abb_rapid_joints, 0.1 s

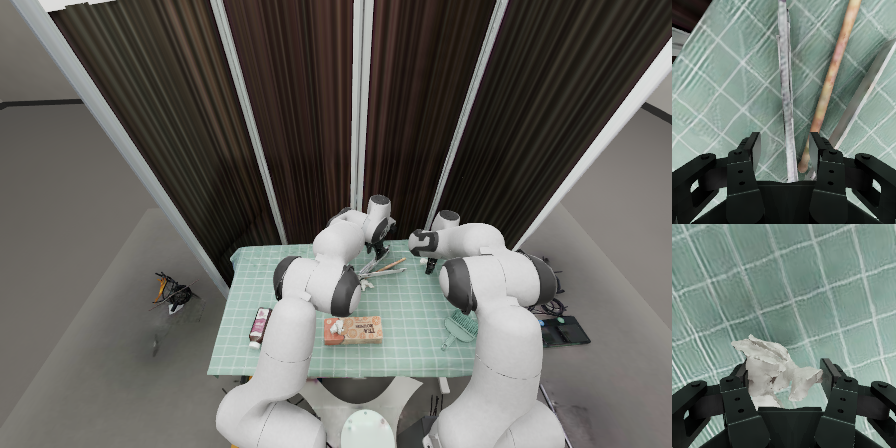R joints 6 32 -11 -112 9 143 54, 616 -299 59, 0 0 -100, -94 34 0, 55. L joints -19 43 -7 -83 6 126 -25, 657 -49 100, -1 1 -100, -74 -68 0, 42. Camera -71 78 1086, 68 3 -73, 2 -100 -3
T_ROB_R: MoveAbsJ [5.8,31.7,-10.7,-111.8,9.2,142.6,54.3], vmax, fine, tool0;
T_ROB_R: g_MoveTo 54.7;
T_ROB_L: MoveAbsJ [-19.4,43.5,-6.7,-82.8,5.9,125.6,-25.2], vmax, fine, tool0;
T_ROB_L: g_MoveTo 41.9;

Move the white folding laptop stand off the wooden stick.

T_ROB_R: g_MoveTo 54.6;
T_ROB_L: MoveAbsJ [-20.7,45.8,-5.7,-82.9,5.8,127.8,-29.1], vmax, fine, tool0;
T_ROB_L: g_MoveTo 41.6;
